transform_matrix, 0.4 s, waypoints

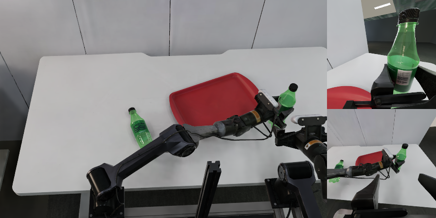R 111 -304 275, 85 6 -53, 4 -100 -4, 99. L 301 -372 144, 40 -92 -2, -92 -40 0, 60. Camera -469 153 1216, 59 -5 -81, -7 -100 0
right matrix: 0.528 0.042 0.848 0.111 -0.015 -0.998 0.059 -0.304 0.849 -0.044 -0.526 0.275; gripper: 0.099
left matrix: 0.011 -0.916 0.401 0.301 -0.018 -0.401 -0.916 -0.372 1.000 0.003 -0.021 0.144; gripper: 0.060

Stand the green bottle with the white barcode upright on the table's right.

right matrix: 0.527 0.042 0.849 0.111 -0.015 -0.998 0.059 -0.304 0.850 -0.044 -0.526 0.276
left matrix: 0.008 -0.915 0.404 0.303 -0.007 -0.404 -0.915 -0.370 1.000 0.004 -0.009 0.129; gripper: 0.045
